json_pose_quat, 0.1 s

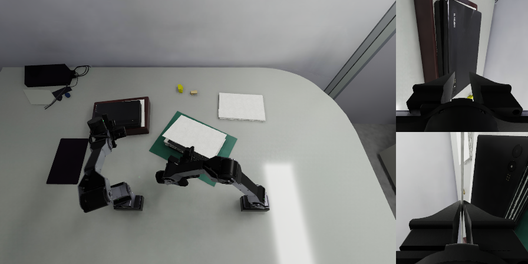R 232 0 136, 91 -31 -27, -25 11 -96, 3. L 344 386 168, 81 12 -58, 57 10 82, 27. Camera -198 -16 1028, 50 -1 -86, 0 -100 1
{"right": {"position": [0.232, 0.000, 0.136], "rotation": [0.356, -0.458, 0.653, -0.486], "gripper": 0.003}, "left": {"position": [0.344, 0.386, 0.168], "rotation": [0.301, 0.575, 0.677, 0.348], "gripper": 0.027}}

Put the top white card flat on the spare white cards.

{"right": {"position": [0.247, -0.037, 0.141], "rotation": [0.360, -0.463, 0.653, -0.478], "gripper": 0.000}}
